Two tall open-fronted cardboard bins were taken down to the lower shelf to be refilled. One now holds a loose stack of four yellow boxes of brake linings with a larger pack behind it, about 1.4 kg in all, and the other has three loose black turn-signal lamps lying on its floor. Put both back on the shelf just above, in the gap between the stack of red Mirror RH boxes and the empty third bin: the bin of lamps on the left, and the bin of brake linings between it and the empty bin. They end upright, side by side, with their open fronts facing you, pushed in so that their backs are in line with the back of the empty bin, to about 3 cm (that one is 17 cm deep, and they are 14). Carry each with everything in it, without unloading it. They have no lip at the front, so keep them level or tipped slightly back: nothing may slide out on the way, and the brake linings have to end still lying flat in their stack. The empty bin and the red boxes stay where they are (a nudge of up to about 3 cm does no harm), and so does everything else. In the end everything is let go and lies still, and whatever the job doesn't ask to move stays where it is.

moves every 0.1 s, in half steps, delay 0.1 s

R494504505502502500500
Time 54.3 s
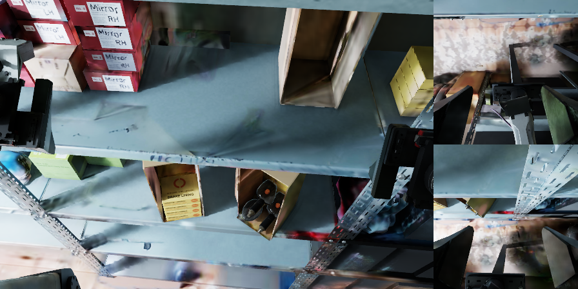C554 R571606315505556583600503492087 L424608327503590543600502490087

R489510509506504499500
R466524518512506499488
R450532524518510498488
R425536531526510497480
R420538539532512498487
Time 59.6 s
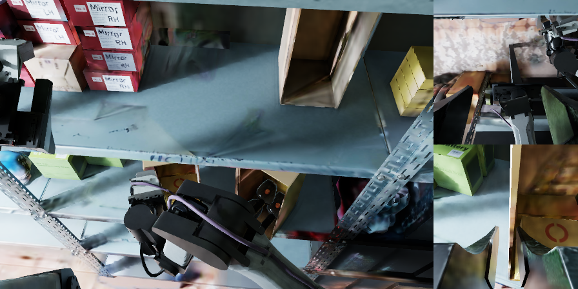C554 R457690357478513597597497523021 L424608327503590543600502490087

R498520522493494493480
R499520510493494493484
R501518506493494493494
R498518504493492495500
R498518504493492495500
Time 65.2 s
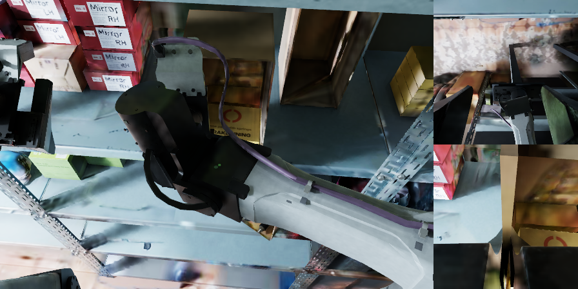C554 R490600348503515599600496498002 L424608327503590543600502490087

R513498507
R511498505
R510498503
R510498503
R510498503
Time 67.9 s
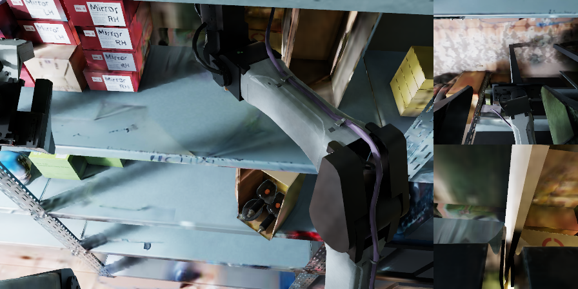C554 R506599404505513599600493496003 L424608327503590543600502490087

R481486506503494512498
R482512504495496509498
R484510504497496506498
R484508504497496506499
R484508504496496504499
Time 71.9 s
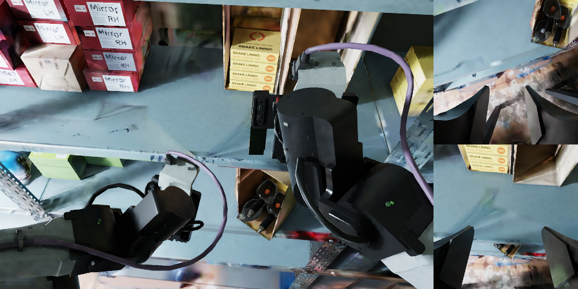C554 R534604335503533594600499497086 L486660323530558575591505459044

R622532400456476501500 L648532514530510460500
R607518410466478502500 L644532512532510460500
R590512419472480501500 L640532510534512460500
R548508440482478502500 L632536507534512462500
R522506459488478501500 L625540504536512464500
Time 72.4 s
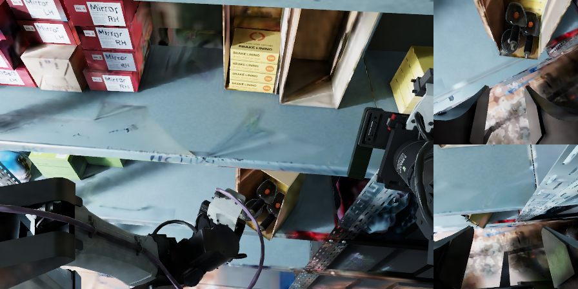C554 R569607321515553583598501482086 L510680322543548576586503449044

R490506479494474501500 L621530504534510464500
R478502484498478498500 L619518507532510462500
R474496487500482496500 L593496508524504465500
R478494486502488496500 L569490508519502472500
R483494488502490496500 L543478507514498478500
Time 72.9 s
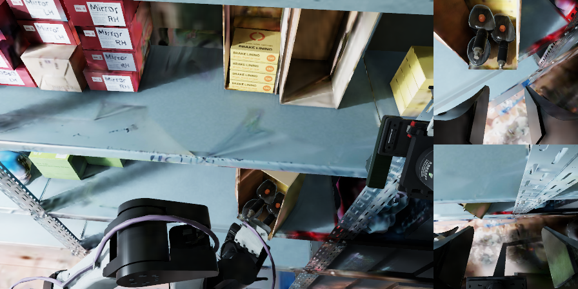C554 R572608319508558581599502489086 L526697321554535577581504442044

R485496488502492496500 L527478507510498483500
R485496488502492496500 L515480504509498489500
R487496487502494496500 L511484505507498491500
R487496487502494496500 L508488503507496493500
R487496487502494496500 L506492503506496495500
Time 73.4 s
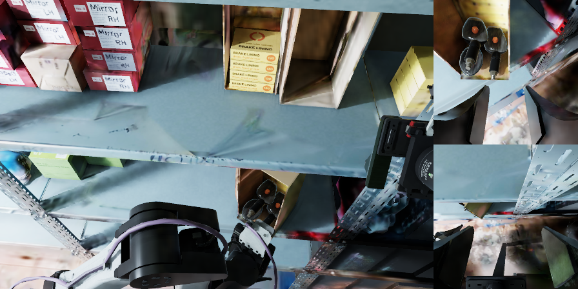C554 R571608319507558581599502490086 L530695322556529578581500441044

R487496487502494496500 L506494503506496495500
R487496487502494496500 L506494503506498497500
R488496487 L508494501506498495500
R493496491 L506492501506498495500
R493496493 L506492503506498495500
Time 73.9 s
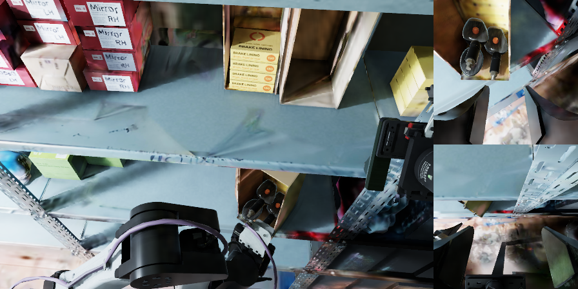C554 R571608318506558581600502491086 L530695322556528578581500442044

R496498496 L508492501504498496500
R496496496 L506494501504498498500
R496496496 L506494501504498498500
R496496496 L506494501504498498500
R496496496 L506494501504498498500
R496496496 L506494501504498498500
R498496498 L506494501
R498498498 L506496501
L504496502
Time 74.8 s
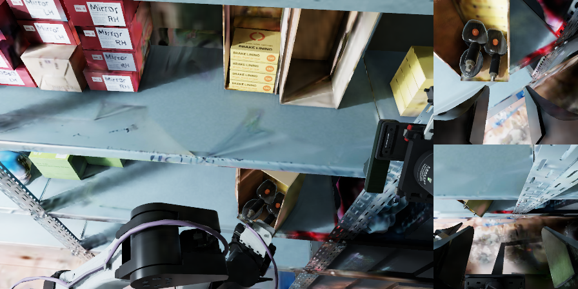C554 R570608317506558582600501492086 L531694322556527578581500442044

hold
hold
hold
L509502509
L514508519504500500500
L530514537504502502500
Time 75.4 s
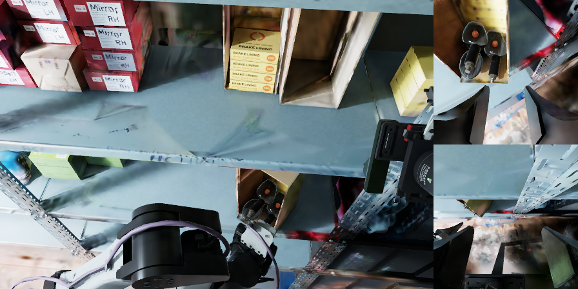C554 R570608317506558582600501492086 L532694322556526579581500442044

L540518554506504501500
L548514571506504499500
L552512573506504499500
L552510567504506500485
L552508565502508500485
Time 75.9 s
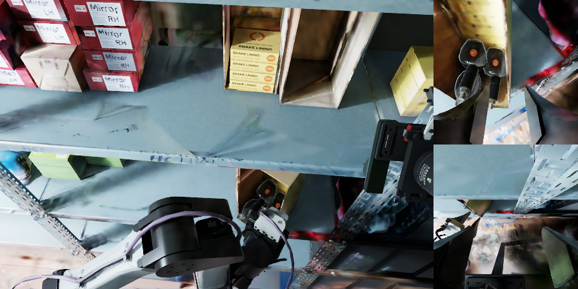C554 R570608317506558582600501492086 L540696334554521582583501445042

L542512556500508502477
L534518551499508506485
L517526528497508508475
L507528511495508511483
L500528500495508513494
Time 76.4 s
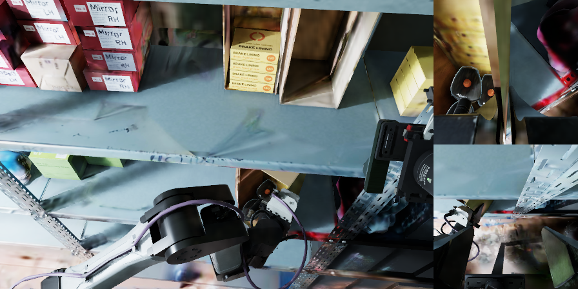C554 R570608317506558582600501492086 L548694344555515583584498445004

L498528498495506511500
L498528500495506511500
L498528500495506511500
L500514498497506508498
L502500498498506504498
L502484498500506502498
L502470496502504500498
L497450490504502498498
L492432483505502493498
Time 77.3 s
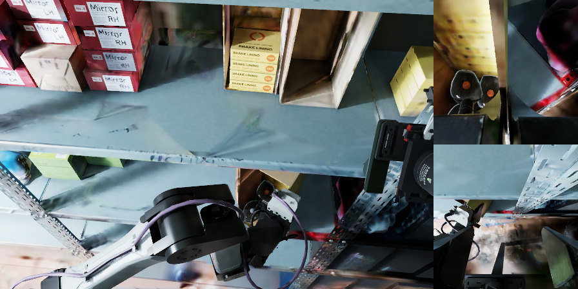C554 R570608317506558582600501492086 L548694344555515582583499445002

L475420459505498491498
L467410439505494489498
L446408415505486487499
L433408403502478484499
L412410399502468484499
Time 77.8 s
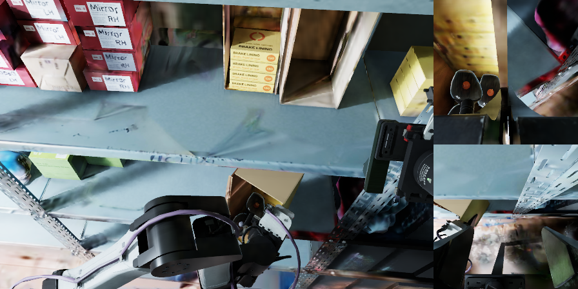C554 R570608317506558582600501492086 L540692331554520582583504444001

L398414403504460483499
L389418410505456489499
L382426419508454497499
L385408443511460505499
L383394465515466512499
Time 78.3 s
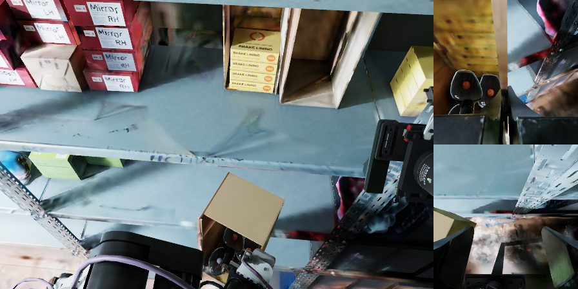C554 R570608317506558582600501492086 L525681306545518587589503454001

L387368501516470516499
L392356522516472518498
L400346537516476520498
L410336538514480519498
L412330538514482519498
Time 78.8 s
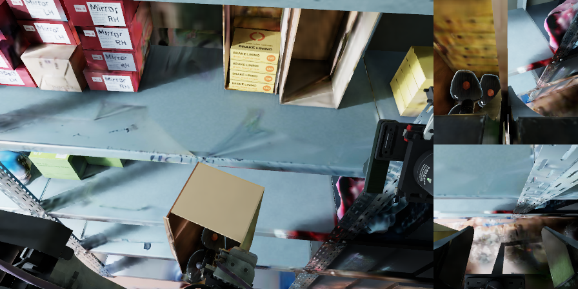C554 R570608317506558582600501492086 L514656301538519591592501461002

L414326538514484519498
L410328540514484519498
L406332543514484521498
L406330543514484519498
L406330543514484517498
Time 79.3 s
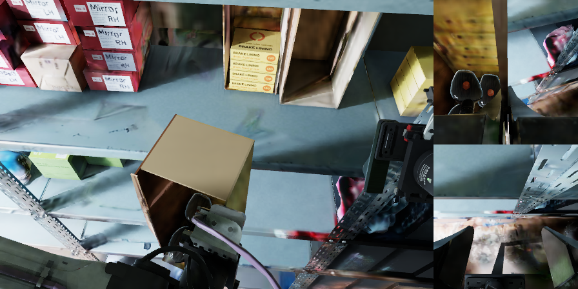C554 R570608317506558582600501492086 L508625303536520591593500463002

L411334546512484513498
L413338550509482509498
L418364574509478511498
L423390589510476513498
L437430618510470513498
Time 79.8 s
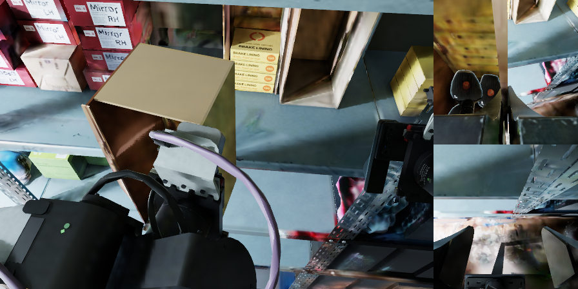C554 R570608317506558582600501492086 L501596310530519594595496470002

L454442630508468501498
L470454628509474491498
L481472619513480488498
L493504597513490492498
L501522582513498494498
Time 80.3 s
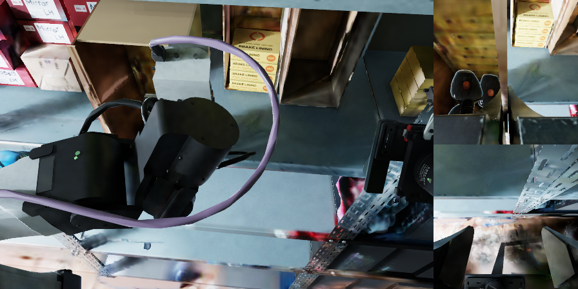C554 R570608317506558582600501492086 L494592336508517598600499492002

L507526564509502495498
L508524553507504493498
L506518540505504493498
L503518528503504494498
L500506518502504496498
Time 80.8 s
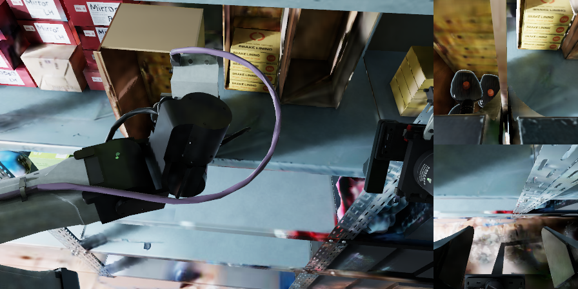C554 R570608317506558582600501492086 L495603347506517598600501494002

L497510512
L497510508
L497510506
L497510506
L494508505
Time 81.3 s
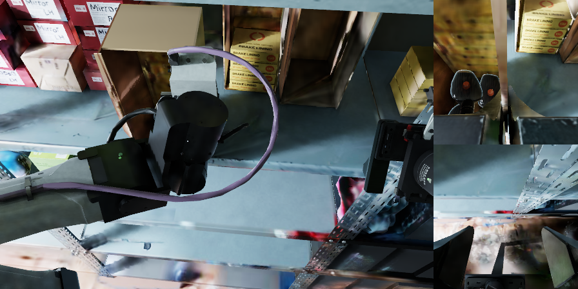C554 R570608317506558582600501492086 L495603348506516599600498494002

L494510505
L494508505
L494510505
L494510505
L494510505498504504498
L494510505498504504498
L494510505498504504498
L494508505
L494510505498504504498
L494508503
L494508503
L494510503
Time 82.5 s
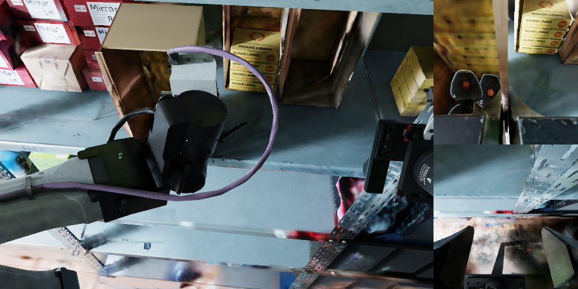C554 R570608317506558582600501492086 L496603349507515599600498493002

L494510503
L494510501
L494510501
L494510501
L494510501
L494510501
L494508501
L492502503
L492494503500500504498
L491478507504500504498
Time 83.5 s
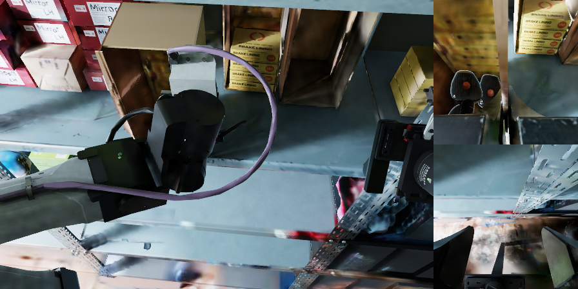C554 R570608317506558582600501492086 L496603349508515599600498493002

L491462513506500501498
L493448531510500499498
L497434549515502492498
L502428570517502490498
L511424583517504488498
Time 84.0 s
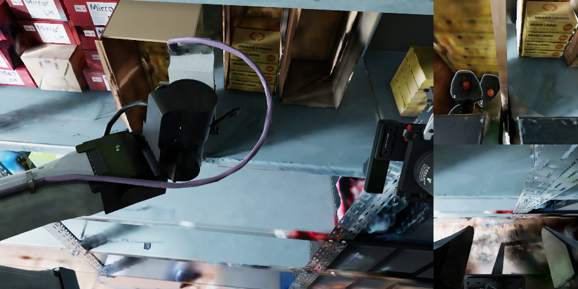C554 R570608317506558582600501492086 L494603355508515599600502492002

L518420589519504486498
L522420590518506484498
L524416588520506484498
L524416588520506484498
L524412588520506484498
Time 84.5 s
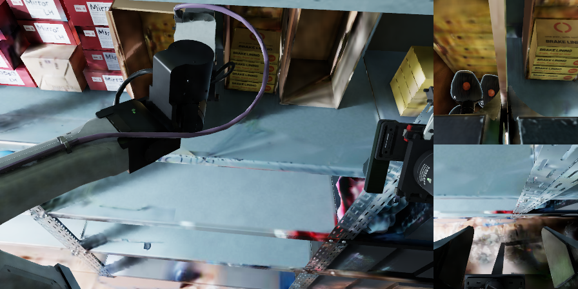C554 R570608317506558582600501492086 L494603373506515599600503493002

L522412590522506483498
L522410588522504483498
L520408586524504483498
L519406580524504485498
L517406577524504485498
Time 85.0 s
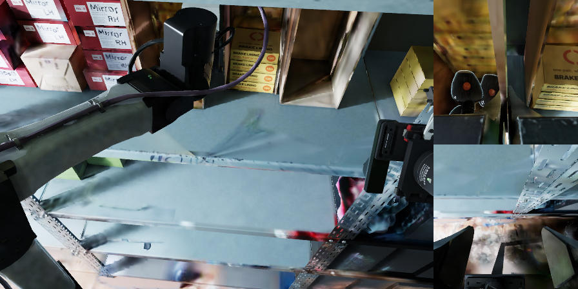C554 R570608317506558582600501492086 L495603391506515599600503493002

L516418567521502486498
L516426557519502486498
L516454536511502489498
L515480523503502490498
L513496511499502492498
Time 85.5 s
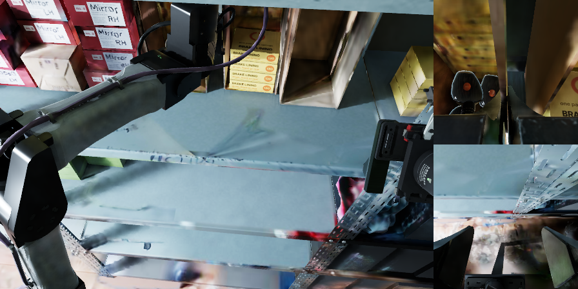C554 R570608317506558582600501492086 L497603402506514599600502494002

L513512509495502494498
L515512508496502496498
L515512506496502496498
L515512506496502496498
L515510506496502496498
L515510506496502496498
L515512506496502496498
L515510506496502496498
L515512506496502496498
L515512506496502496498
L515510506496502496498
L515512506496502496498
L515510506496502496498
L515510506496502496498
L515512506496502496498
L515512506496502496498
L515510506496502496498
L515510506496502496498
L515510506496502496498
L515512506496502496498
L515512506496502496498
